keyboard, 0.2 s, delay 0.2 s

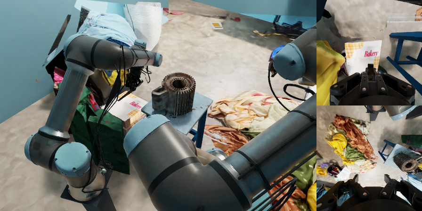R 441 485 589, 13 88 45, -96 0 28, 88. L -175 987 1085, -21 94 -27, 78 0 -63, 20. Camera 901, 0 73 68, 100 0 0

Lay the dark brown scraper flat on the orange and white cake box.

L> r1 x20
